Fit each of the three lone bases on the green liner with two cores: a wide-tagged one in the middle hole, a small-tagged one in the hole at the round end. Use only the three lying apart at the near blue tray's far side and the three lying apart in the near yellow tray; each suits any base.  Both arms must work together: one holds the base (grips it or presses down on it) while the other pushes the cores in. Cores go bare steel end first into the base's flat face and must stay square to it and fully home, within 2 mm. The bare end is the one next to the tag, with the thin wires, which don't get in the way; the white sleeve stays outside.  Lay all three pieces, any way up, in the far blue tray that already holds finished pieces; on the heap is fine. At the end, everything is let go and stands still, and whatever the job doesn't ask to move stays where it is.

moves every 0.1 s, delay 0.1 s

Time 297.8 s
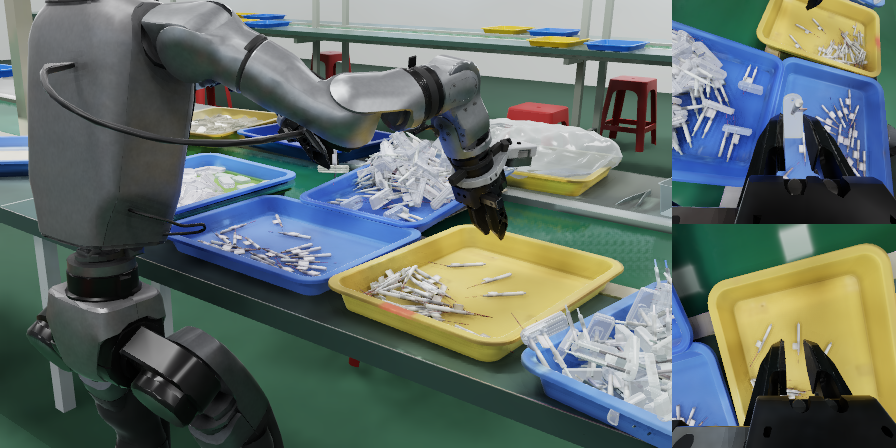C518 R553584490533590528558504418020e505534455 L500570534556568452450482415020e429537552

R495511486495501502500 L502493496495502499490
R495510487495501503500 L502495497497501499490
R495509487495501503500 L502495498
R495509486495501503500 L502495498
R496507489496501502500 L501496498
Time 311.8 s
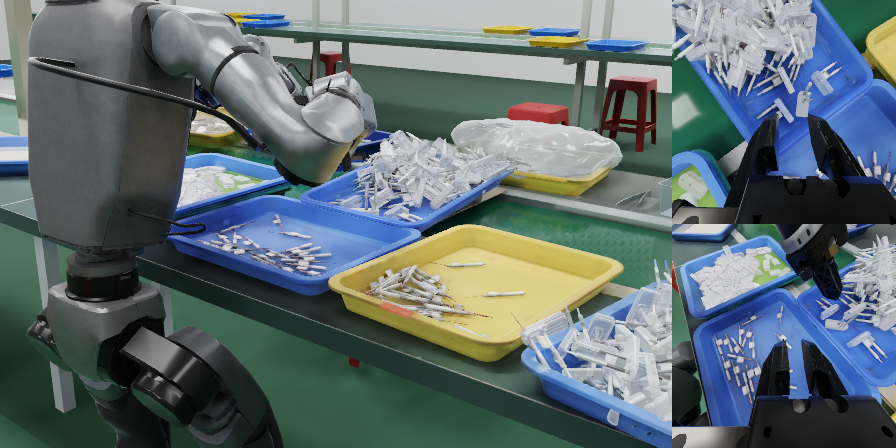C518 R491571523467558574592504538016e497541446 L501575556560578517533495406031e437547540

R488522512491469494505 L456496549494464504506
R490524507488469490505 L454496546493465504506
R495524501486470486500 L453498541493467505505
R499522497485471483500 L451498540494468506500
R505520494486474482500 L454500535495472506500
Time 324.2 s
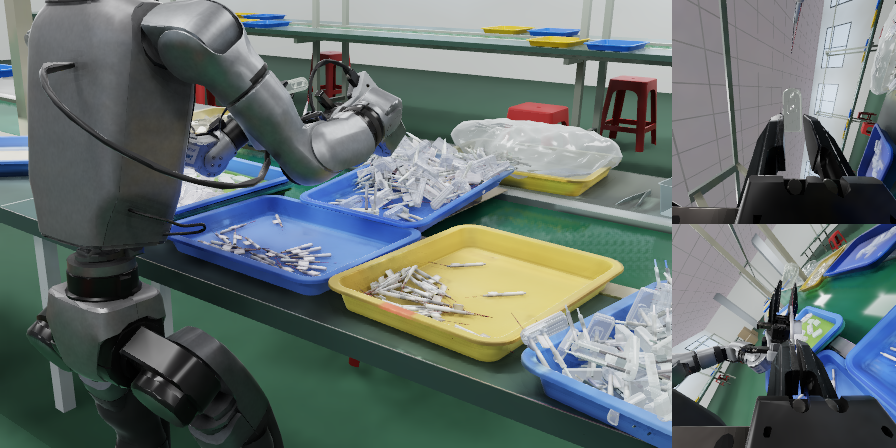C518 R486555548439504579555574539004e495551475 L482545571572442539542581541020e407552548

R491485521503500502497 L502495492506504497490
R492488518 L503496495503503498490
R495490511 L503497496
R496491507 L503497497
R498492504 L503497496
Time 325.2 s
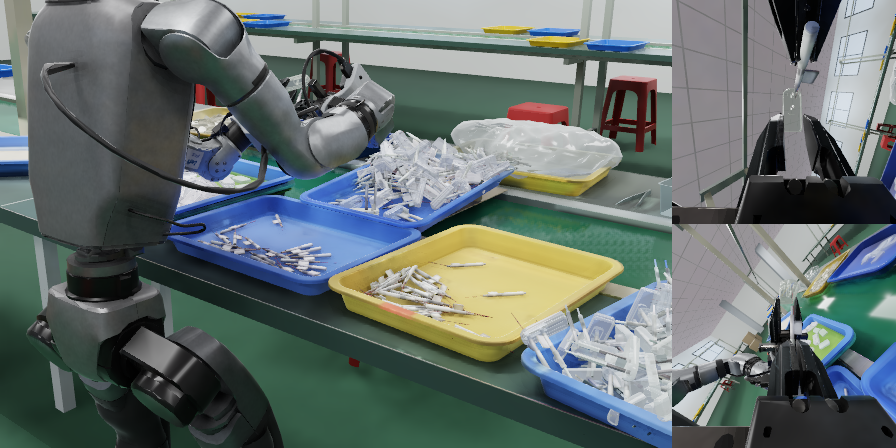C518 R484552554439502580554575539004e493551480 L483544569571438533546577544020e409552548

R499496501
R499498501
hold
hold
hold
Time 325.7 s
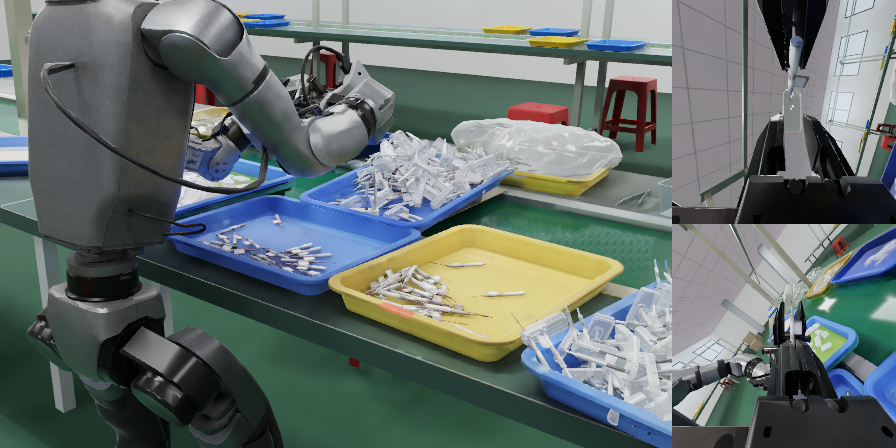C518 R483551555439501579554574540004e493550480 L483544569571438533546577544020e409552548

hold
R499500503
R497501507500499499497
R497501508500498499497
R498502508
R499501506
R500499506
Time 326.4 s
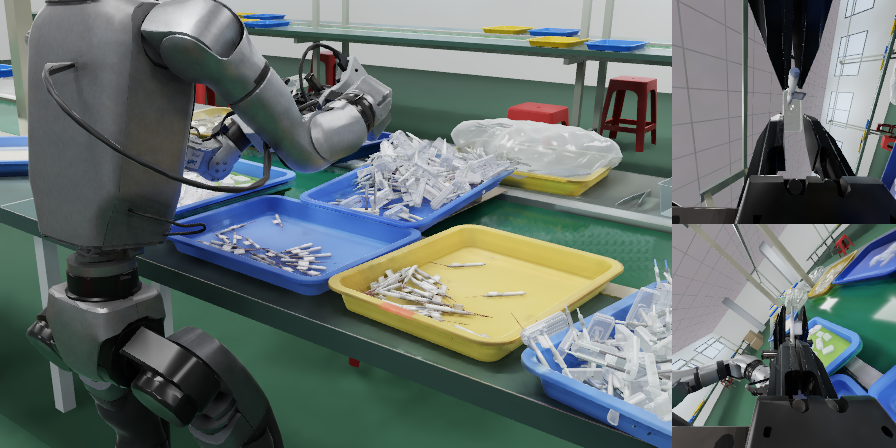C518 R482549558437500578553573542004e494549483 L483544569571438533546577544020e409552548

R502499505
R502499505
R502498505
R502497505
R502496507
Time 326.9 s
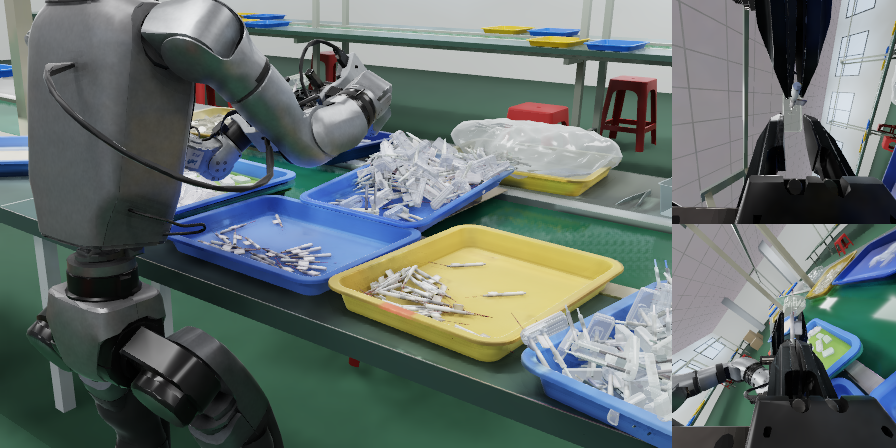C518 R482549560438501578553574541004e494548485 L483543568571438533547577544020e409552548

R502496508
R502497506
R501499503
R501498502
R501498502
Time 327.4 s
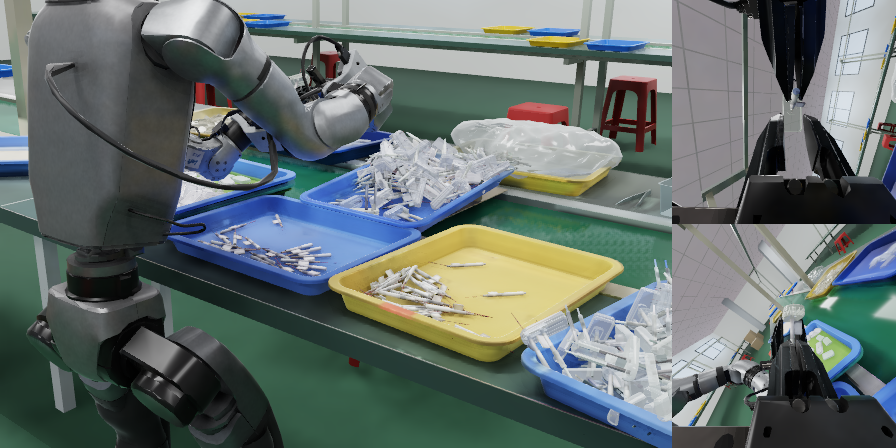C518 R483548562437501578553574541004e494546487 L483543569571438534546577545020e409552548

R501498501
R501498501
R501498501
R501499501
hold
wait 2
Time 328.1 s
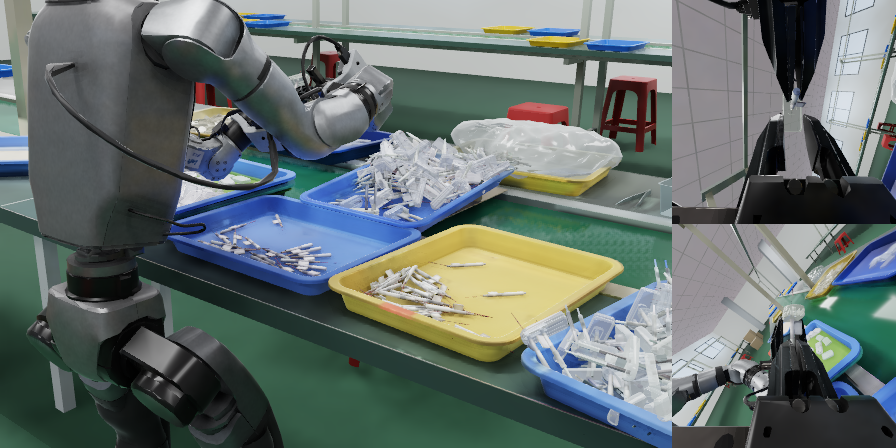C518 R483548562437502578553574541004e494546487 L483543569571438534546577545020e409552548

hold
R500500500501500499514
R500500499500500499510
R500501499500500499506
R499503497 L499500502
R503503493 L499500502
R507503489
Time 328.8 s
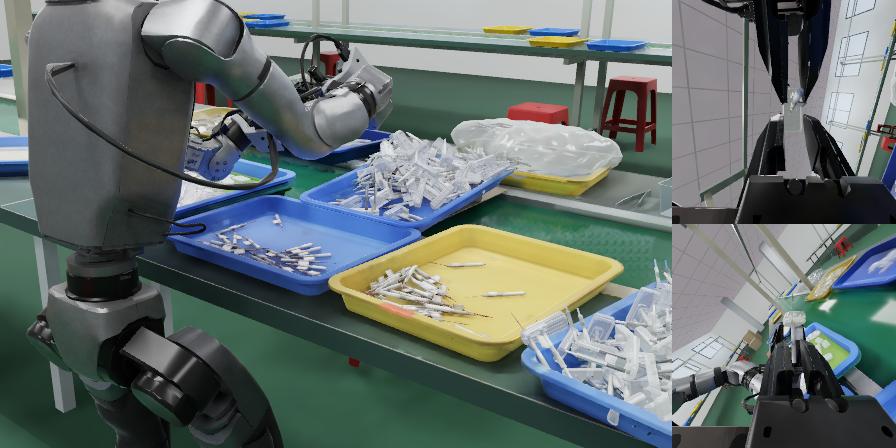C518 R483547562438501578555572542013e495546487 L483543568571438533547577544020e409552548

R513502482
R517503477498499502500
R523504477495503501500 L501500502498499501490
R526506481493506501500 L502501503497499502490
R533512489487514499500 L507508507488496508490
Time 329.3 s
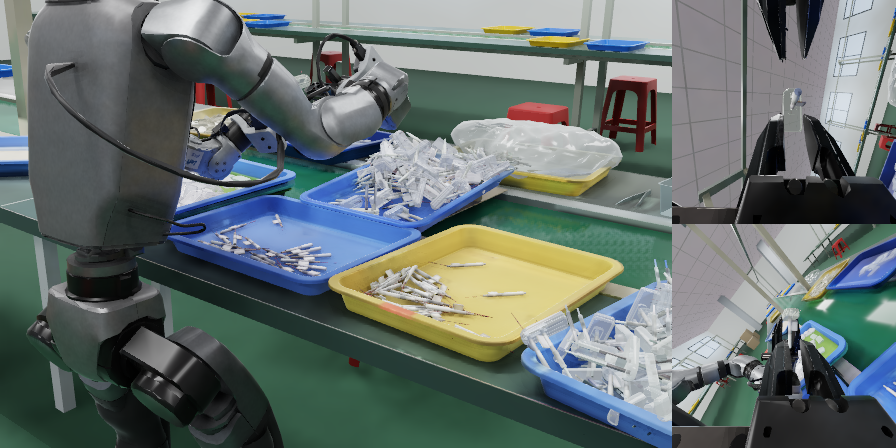C518 R492547555440504580558572539013e498545482 L483544568572440534545578543020e409552548

R540518496481521497500 L511515512479494513490
R546523493476526496500 L515524512468492518490
R551527488473529495500 L517530511462492522490
R551528478472528494500 L518533505458494523490
R550530472472528494500 L517534500456496523490
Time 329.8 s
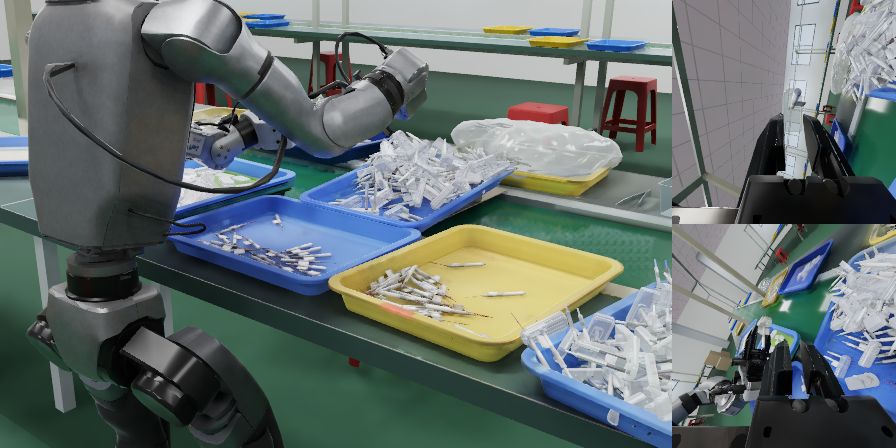C518 R509554553471533590569572496013e499544480 L489554572578477558521597510020e410552548

R545531463472526495506 L514534492454498523490
R543532458472525495506 L513533486453500522490
R539532451472523495506 L511530477453503520490e520493501
R536533447471523495500 L511528472453505518490e520493500
R530532442472521496500 L510519466454507516490
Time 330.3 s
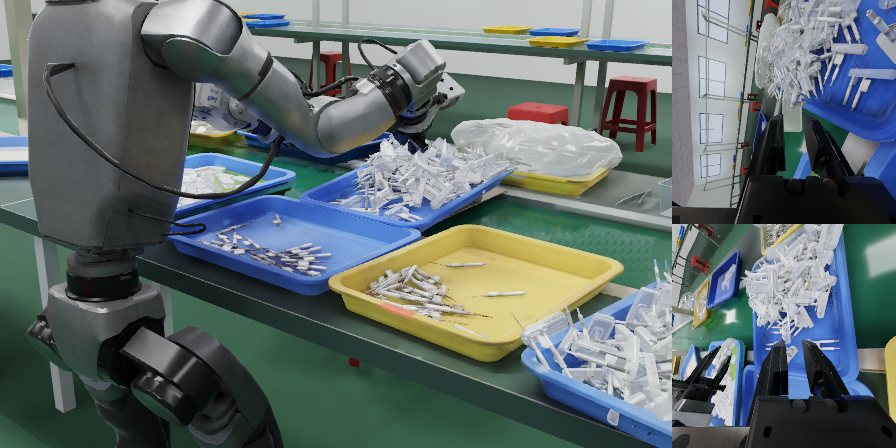C518 R530566538510568573563552443018e499544481 L495569566575544550488583445020e418548550

R526533438472521497500 L510514464454508515490
R522530434472520497500 L509508458453510513490
R518527433472520497500 L509503454453512511490
R513523438475517498500 L509494452454514508490
R510521443477515498500 L509488451454516506490
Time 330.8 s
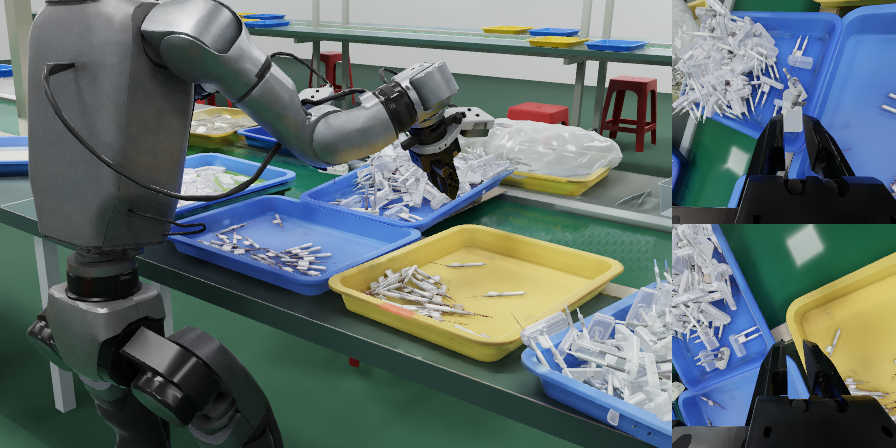C518 R541578512533588533541518411019e499546475 L498575548564576495464525410020e426543550

R504522460484509499500 L507483457460515503490
R501524473489505500500e499505478 L506480464466513501490
R500521485493501500500e500502478 L504483477478509499490
R499517493496499500500 L504487486486505499490
R496513498498498501500 L503491493494502499490
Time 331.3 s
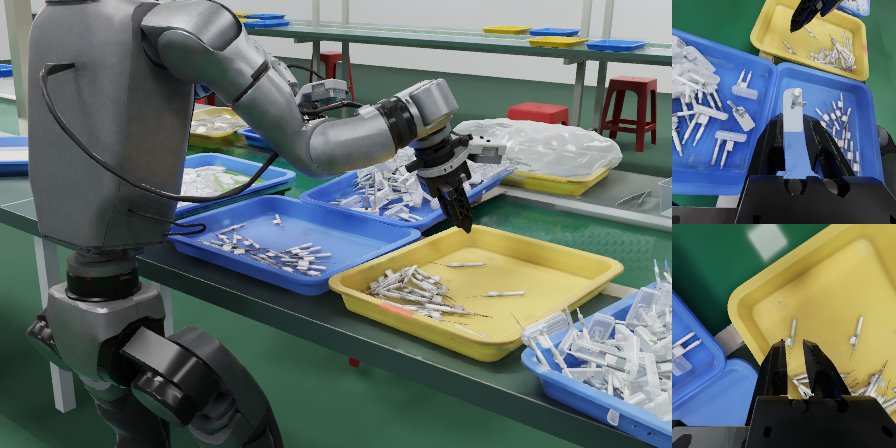C518 R544585501538591515529503404019e498548469 L500570533555565448449477417020e431541549

R498509494497499501500 L504492496497502498490
R499506492496499501500 L503493497
R499505491496499501500 L503493498
R499504492496499500500 L503494498
R499504492496499500500 L503494498
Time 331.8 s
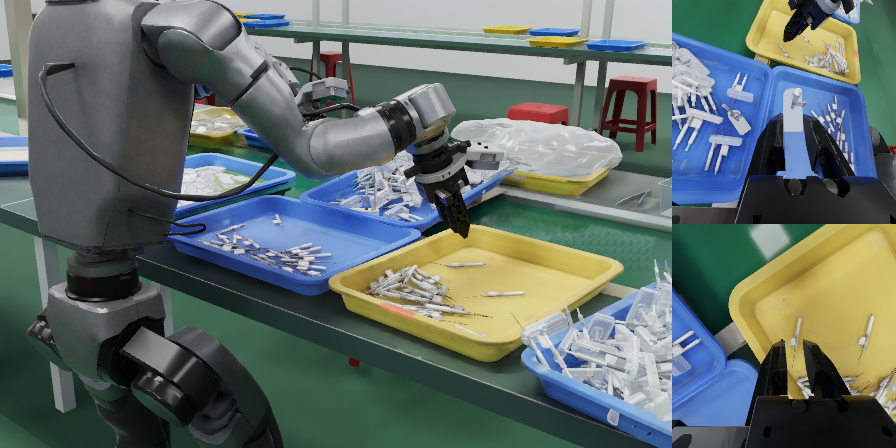C518 R543587501537592514530503405019e498548469 L500569532555564446448476418020e431541549

R499504493497499500500 L502495499
R499503495 L501497499
R499501498
hold
hold
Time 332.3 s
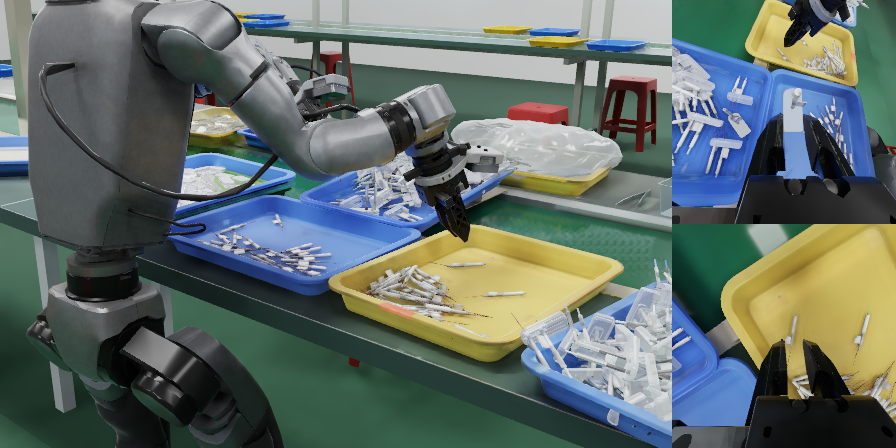C518 R543588499537592513531501405019e498548468 L501568532555563445447476419020e431540549

hold
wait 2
R506504501
R512508501500501500500
R517516499
R518519500
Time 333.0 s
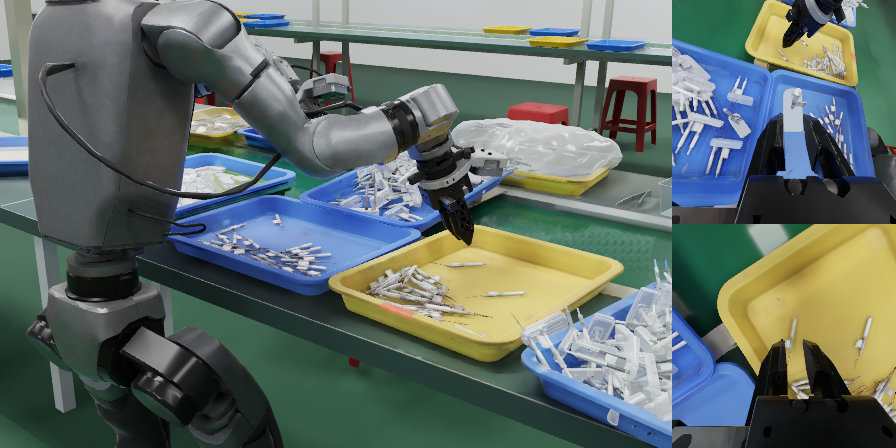C518 R545589499537592513531501405019e499547468 L501568532555563445447476419020e431540549

R513521499
R509520498
R505515499
R504511500
R503505501
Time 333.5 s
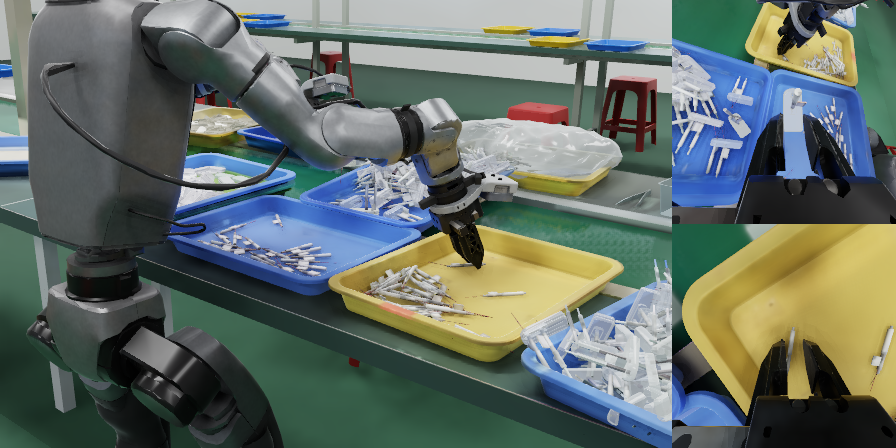C518 R549598499537592512530501405019e501545469 L501568532555563445447476419020e431540549

R501504500
R499504498499501501481
R498504498499501501481
R497504500500500502491
R496504501
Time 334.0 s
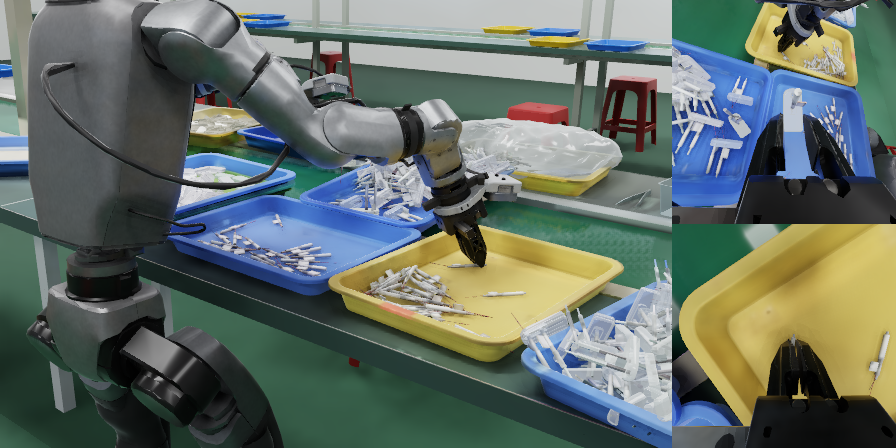C518 R550598499539591511529500404004e501545470 L501568532555563445447476419020e431540549

R496504501
R496504500
R497498500
R496492500
R497480500
R501470501
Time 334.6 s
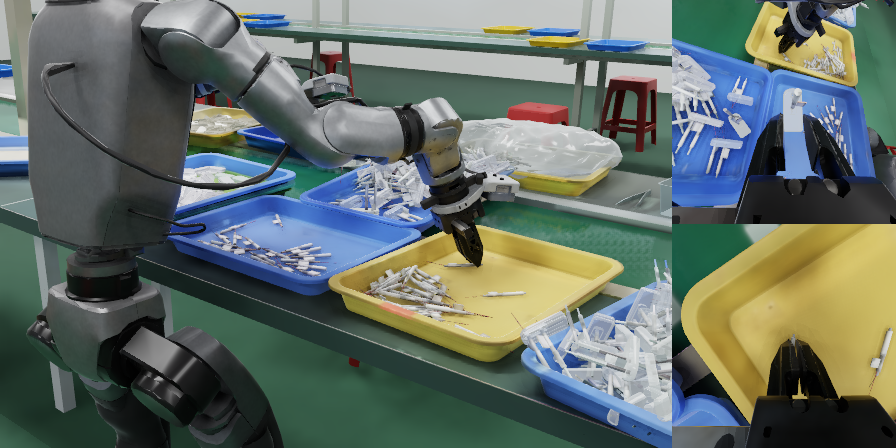C518 R549597499536593511529500404004e501545469 L501568532555563445447476419020e431540549

R504463505505500497496
R505460509509499494496
R504460519519496488496
R502463524526493485497
R499459534533488481497
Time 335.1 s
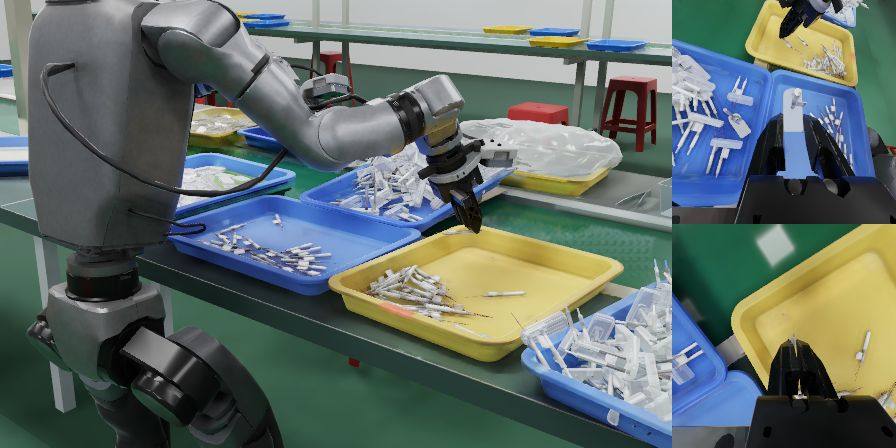C518 R548585502541588523533510406004e500546466 L501568532555563445447476419020e431540549

R498452540536484478497
R492450539536479477497
R488449536534477476497
R480451532531474476497
R477450529529473475497
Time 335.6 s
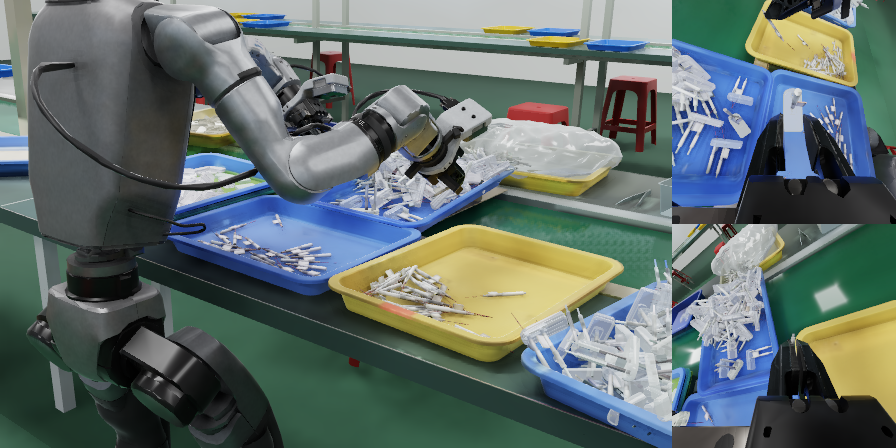C518 R543570517546552572562540433004e492552454 L501568532555563445447476419020e431540549

R471455524527471476497
R467458520526470476497
R462463514523469477497
R458468510521468478497
R456473505519468478497
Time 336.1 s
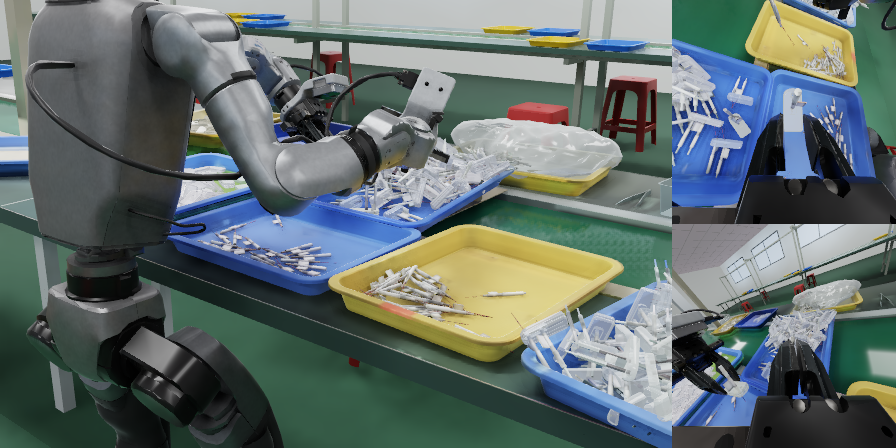C518 R529554527514506599594532484004e489553450 L501568532555563445447476419020e431540549

R455477501518468478497
R461486501515473481497
R467496501511478485497
R477508504506488491497
R484515507503494494497
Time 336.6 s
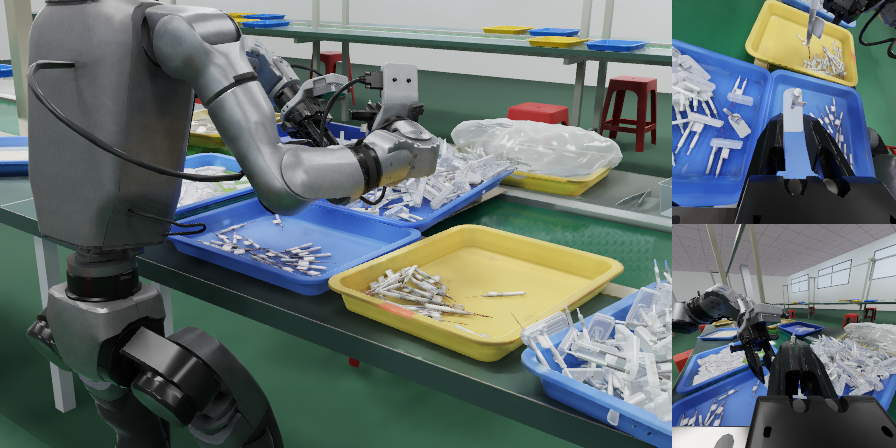C518 R512548529472485595595506529004e489554454 L501568532555563445447476419020e431540549

R490515508502499497497
R494513507
R497506504
R499502502
R501498501
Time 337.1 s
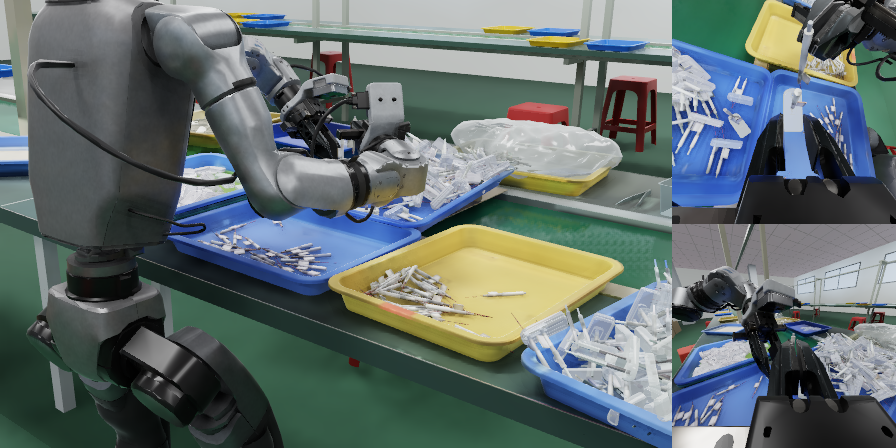C518 R507554531468484594595504532004e487557457 L501568532555563445447476419020e431540549

R501497501
R501497500
R501497500
R501497500
R501498500
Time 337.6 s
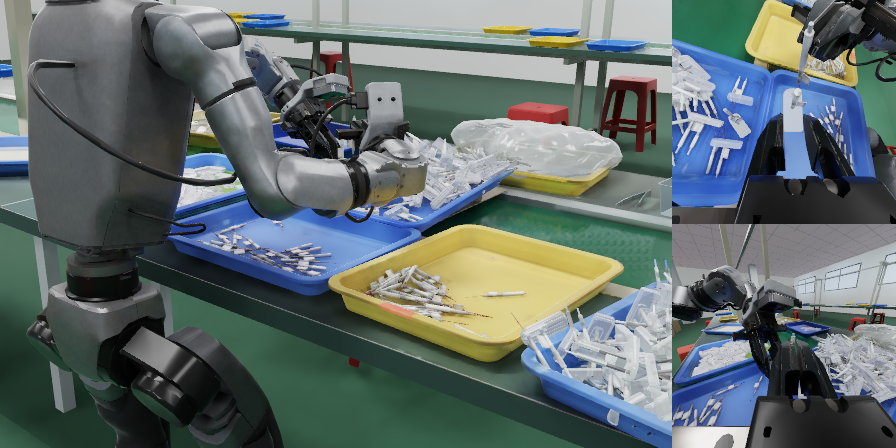C518 R507554531468484593594503533004e487557457 L501568532555563445447476419020e431540549

hold
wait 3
R499501502500500499497
R498502504
R496503505500499498497
R494506505
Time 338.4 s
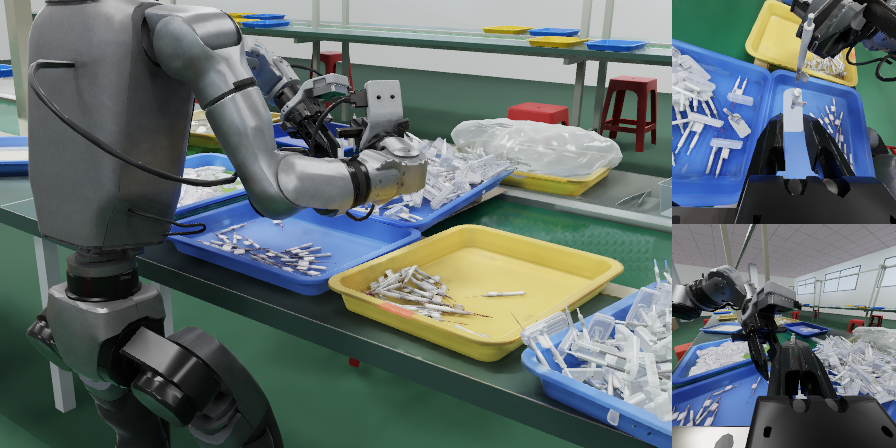C518 R507553532468484593595500532004e487557457 L501568532555563445447476419020e431540549

R495508502
R497509501
R498509499
R496509499
R496509499
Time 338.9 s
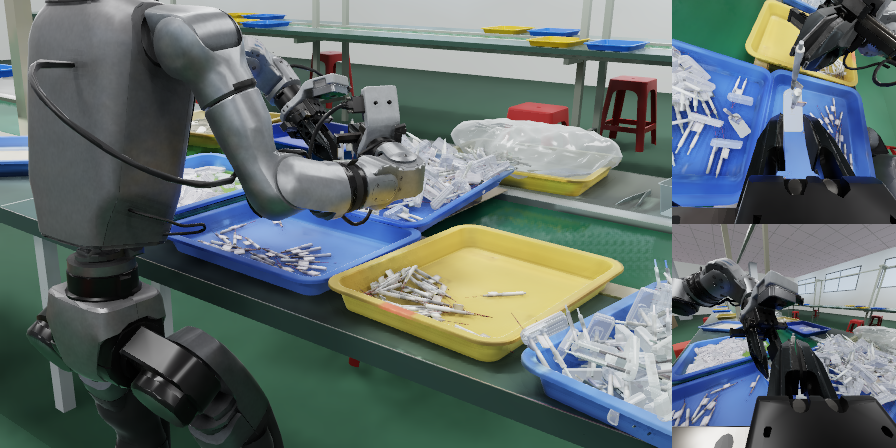C518 R506555533468484593595499532004e486557458 L501568532555563445447476419020e431540549

R497510498
R498513497
R499513497
R500512498
R500508499
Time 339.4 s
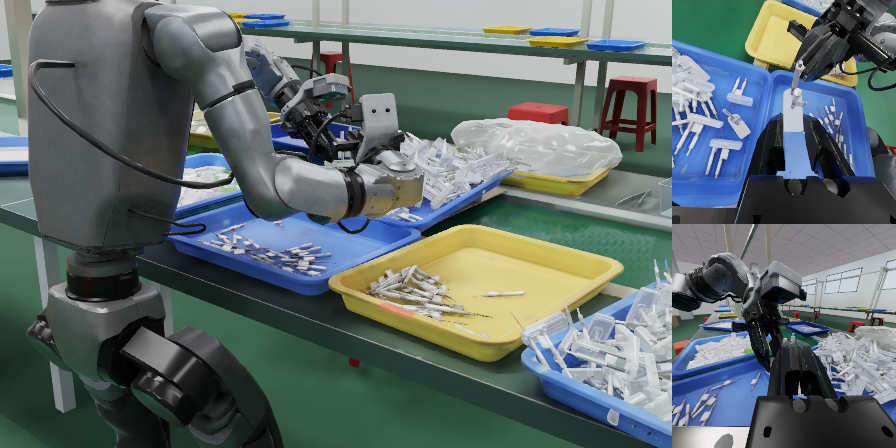C518 R506557532467483593594498534004e485558459 L501568532555563445447476419020e431540549

R500507499
R500504499
R500504499
R500504499
R500504499
R500504499
R500503499
R500503499
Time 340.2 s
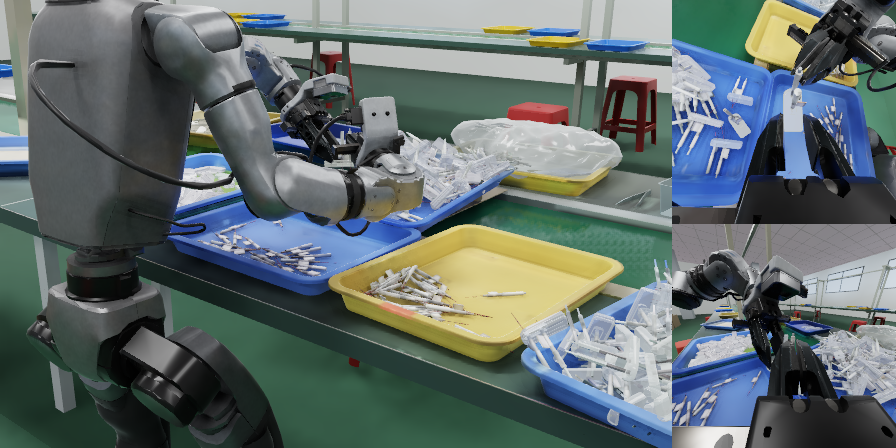C518 R506559532467484593594499534004e485558459 L501568532555563445447476419020e431540549

R501502499
R501502500
R501502500
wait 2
R500500500500500500514
R500499500500500500510
R500499500500500499506
R498494501502499498500
R500489498502499497500
R501485494503498498500
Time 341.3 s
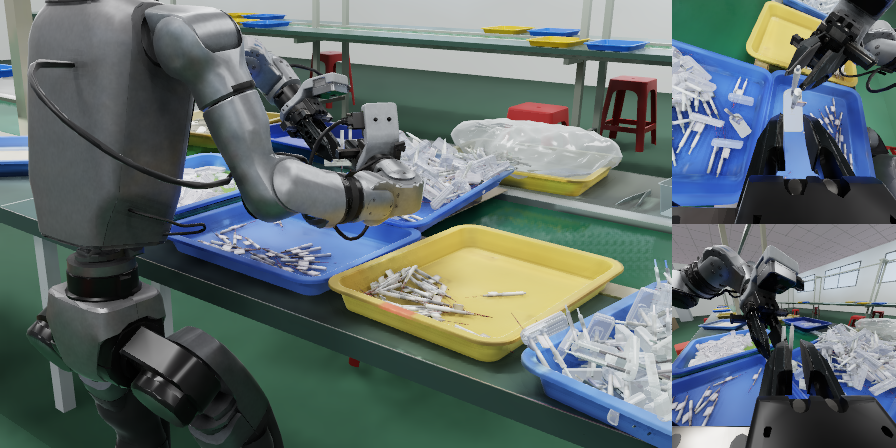C518 R506561531469486594595502532013e485558457 L501568532556563445447476419020e431540549

R505478488503498498500
R507472483504499499500
R508469485502503502500 L501501502501498501490
R509468489501507506500 L502500505501497501490
R500480501489511511500 L507499520503490502490
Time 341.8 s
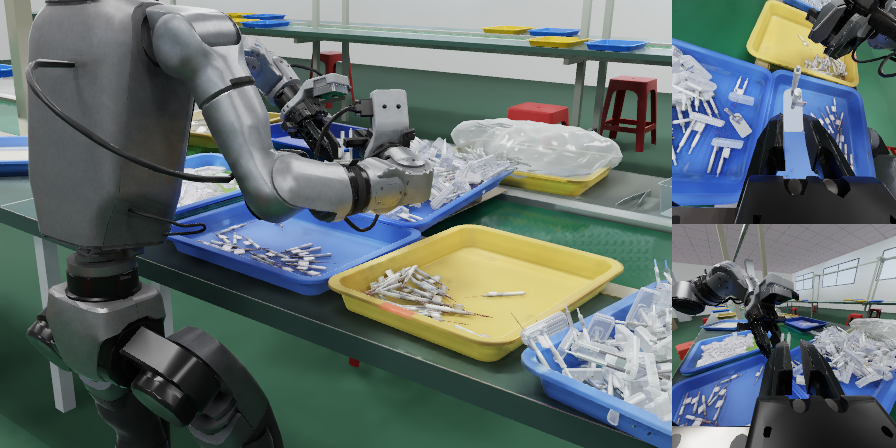C518 R510555525472487595596505529013e486555452 L501568532556563446448477418020e432540549

R491491509478513515500 L511498534506483503490
R474509509466509509500 L514504551510475504490
R464521504459503502500 L514510561512470505490
R461530492456498491505 L510518564513469505490
R461535484456495486505e523483509 L506522563513470505490
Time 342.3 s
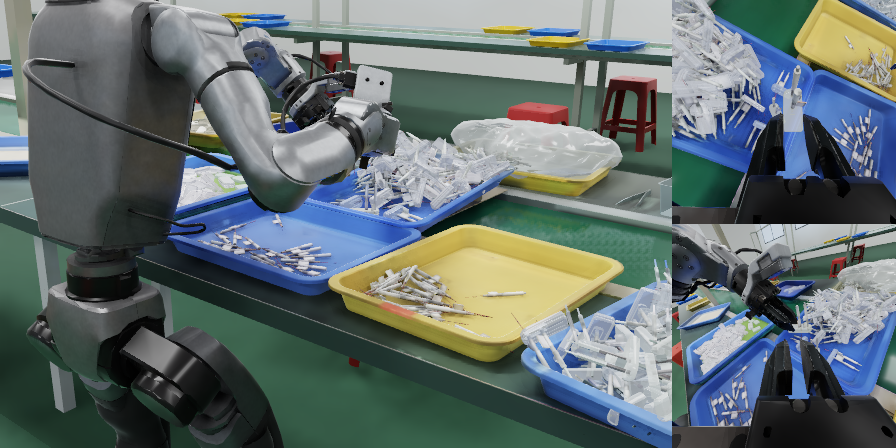C518 R503561525488537592598522504014e490547443 L507570552565572476479487403020e435537548

R470530480463493482500e520488515 L502528548511478504490
R477525479469492482500 L501530535509485503490
R487517483480494487500 L499532520506492502490
R491509490489496493500 L498535511503496501490
R496503496496498497500e507489499 L498530505
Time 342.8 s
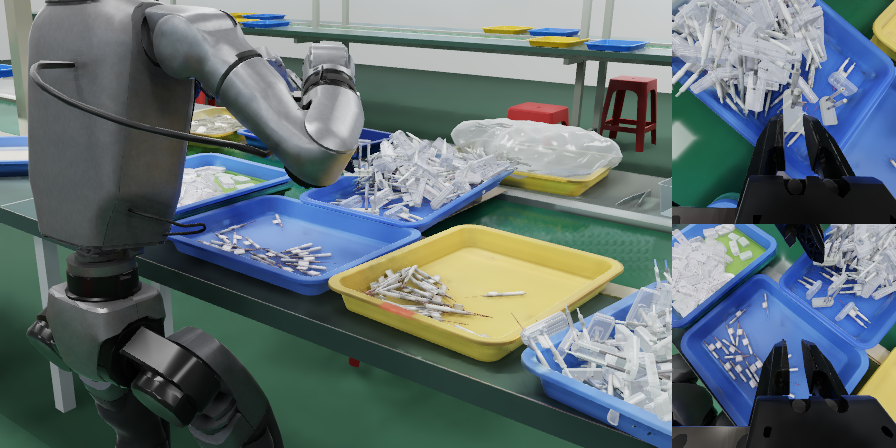C518 R494570517493573568600503507016e497542447 L508581565565576498501496400020e439537545

R498498501e507487497 L498523503
R498495504 L497515503
R497495506503499502500 L497510502
R499495505 L498506501501500501514
R500495505 L498504500501501501512
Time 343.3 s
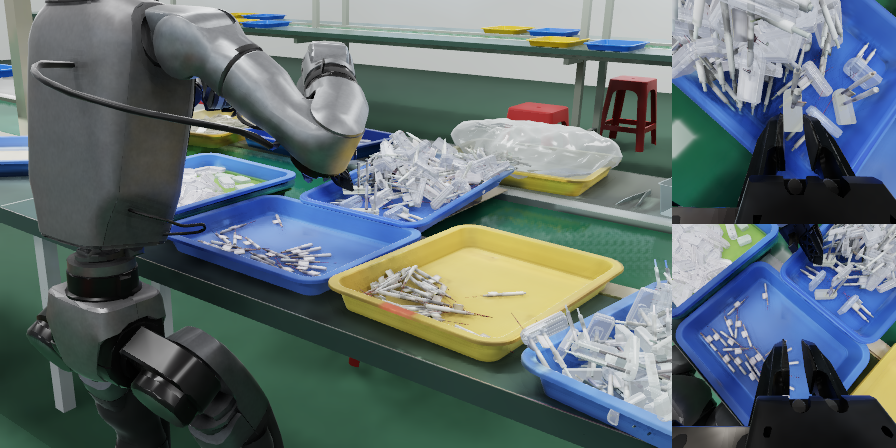C518 R494571516494576565600501508016e498540447 L508588565566576499502497400021e440539543

R500496504 L498504501501501501510
R501497502 L498503501
R501498501 L498503502
hold
L497496500
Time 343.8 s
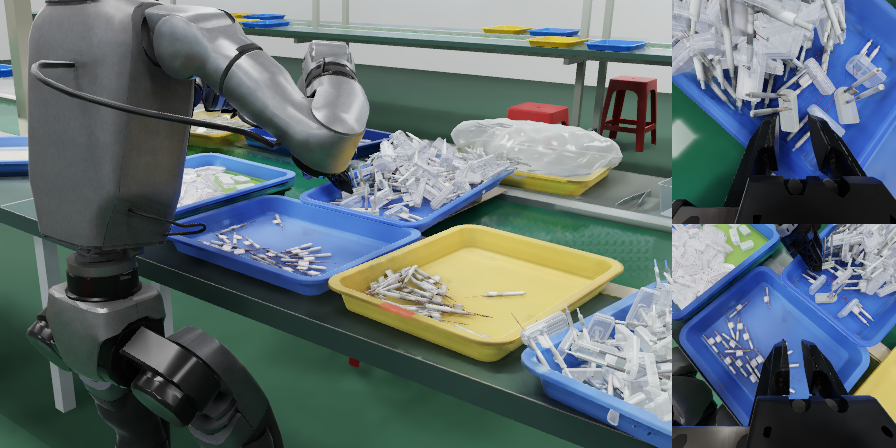C518 R493571517493575566600502509016e499539447 L507589566565576500502497400031e440539543

L496488500
R500499502 L493477499
R499499503501501501500e502496500 L491470497
R497500508501502504500e503499505 L488465498501502500500
R493501513501502508500 L486464500502503500500
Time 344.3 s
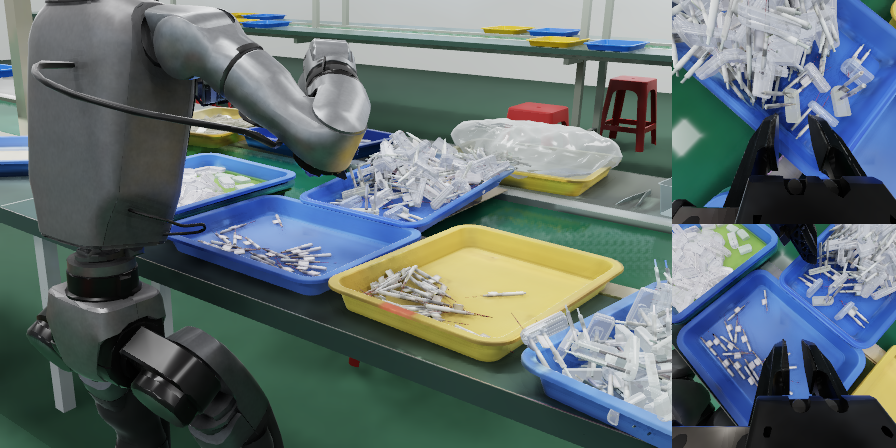C518 R494570518494574567600501508016e499539448 L504581567565576501502500400031e435539547

R489501521501502511500 L479471509510510501500
R486503525501502513500 L474478516516517503500
R483507526498501512500 L468485522523526507500
R482510527496499510500 L464491524526531511500e469486516
R479514526494497506500 L458497523525533517500e472484513
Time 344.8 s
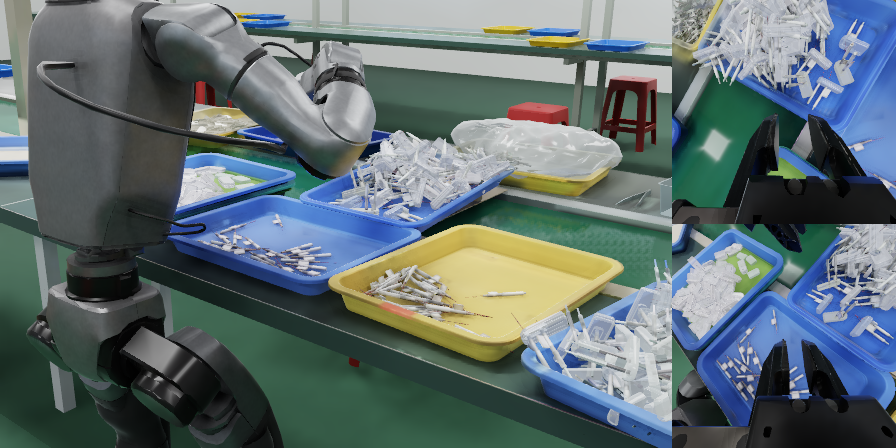C518 R490569529486570570599515505016e500543458 L492572574560580503479520404031e424535555

R478518524493495503500 L455500522523533521500
R478520522493493499505 L450504522519531526507
R481521521493493495505 L448505521516530529507
R484521520493493491500e498497531 L444507522513526532500
R484521518494492490500e497495530 L440507522511523533500
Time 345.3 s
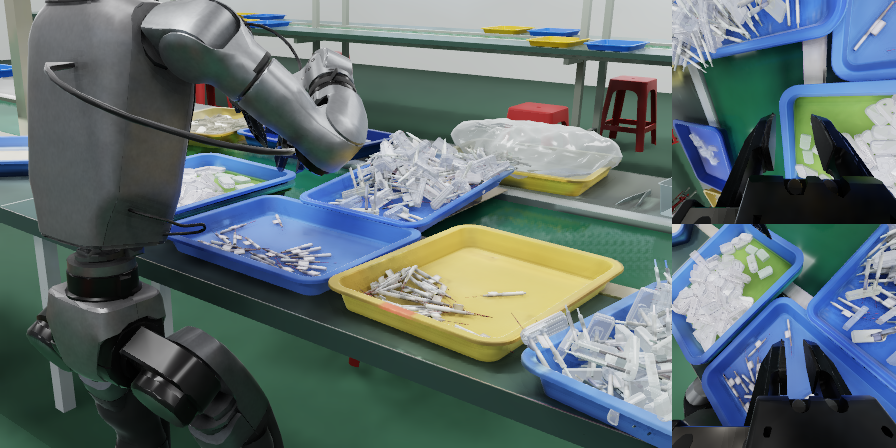C518 R481575541480575563598516512020e499546473 L471573583531595506429527435037e414527559

R487520515495492489500 L445506520508518530500
R488519514497492489500 L451506518506515527500
R493518510498494491500 L467510513504509519500
R495518506499496494500 L479513510503504511500
R497515503500497497500 L491513507502500504500
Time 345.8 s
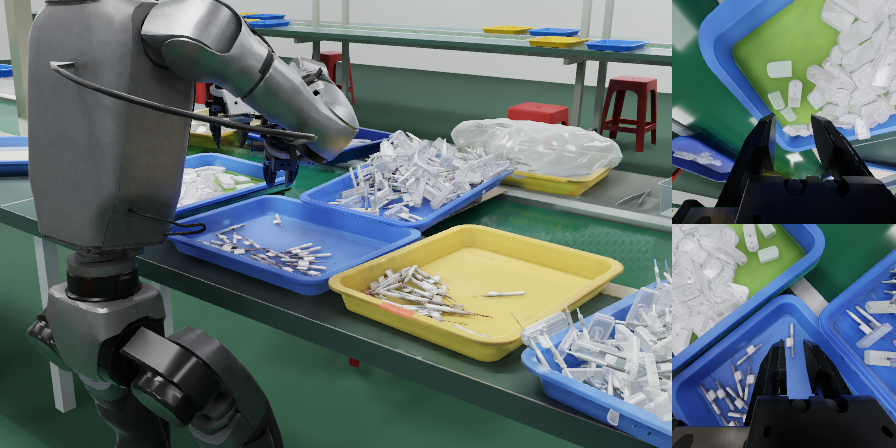C518 R477584546486582556598503521020e498545483 L450577589492599513408498460037e413524560

R497511503 L495513504
R497507502 L498507503
R498503501 L498502503
R497500501 L499500503
R497500500 L499499503
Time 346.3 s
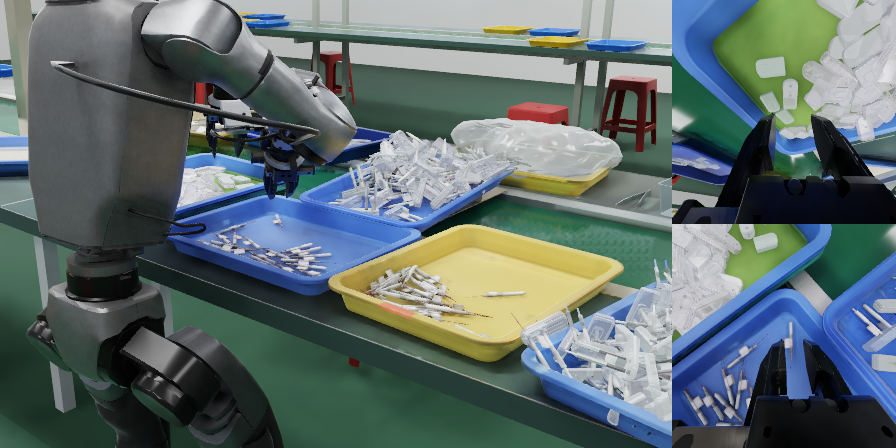C518 R477587547486581556598501522020e497545483 L449581589491599514408497461037e413525560

R497500500 L499499504
R497500500 L499499503
R497499501 L499500503
R497499501 L500499501
R498499500
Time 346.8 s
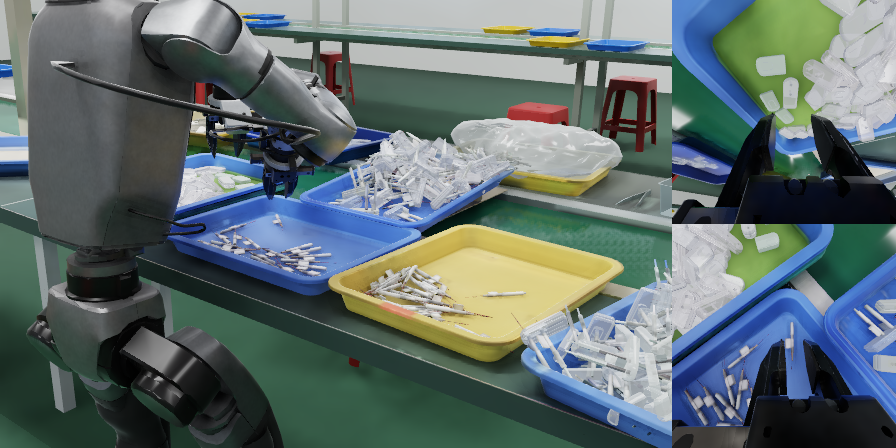C518 R477587547486581556597501522020e497545483 L449581590491599514408498460037e413526560

hold
hold
hold
hold
L501505497495500498488
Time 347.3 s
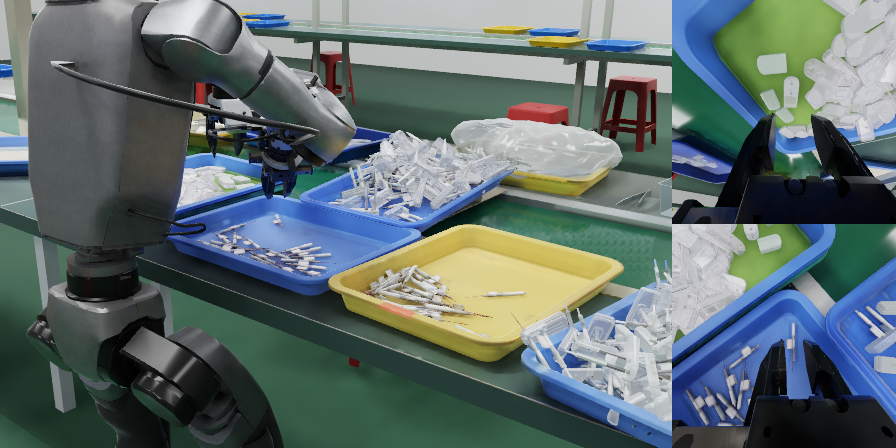C518 R476587547486581557597501523020e497545483 L449581590492599514409498459037e413526559

L503510494490499496488
L504519491487499494493
L505524490488499494500
L504525493492500496500
L503524495495500497500
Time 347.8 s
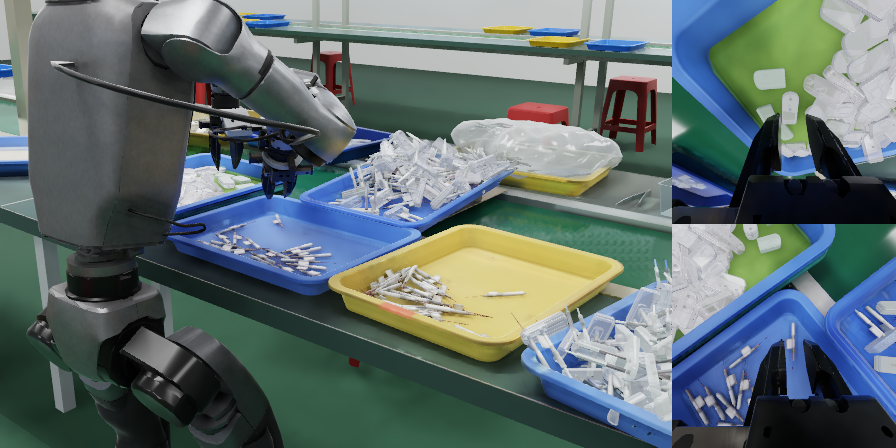C518 R477587547486581557597501523020e497545483 L450587588496600502409497458026e415529559

L501519498497500498500
L500514499
L500508499
L499505499
L499503499500501501474
